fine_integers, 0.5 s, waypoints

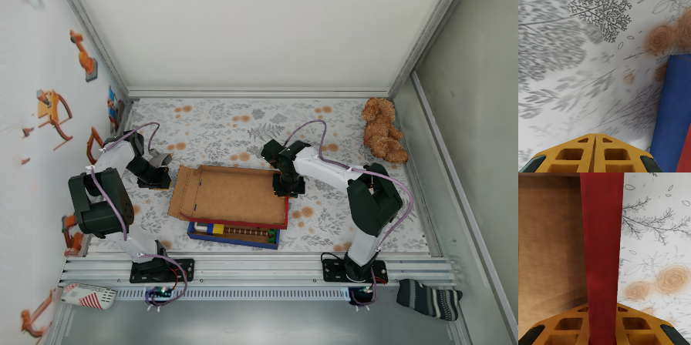R 236 -98 75, 0 -2 -100, -8 -100 2, 8. L 266 319 69, -3 -34 -94, -11 -93 34, 0. Camera -179 -1 946, 50 0 -87, 0 -100 0
23608,-9776,7540,31162,-1287,51,797,26642,31875,6904,27897,-1635,-202,0

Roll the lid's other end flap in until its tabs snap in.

23428,-9491,7470,31301,-1913,-103,0,25284,27719,6264,25319,-1153,-258,37
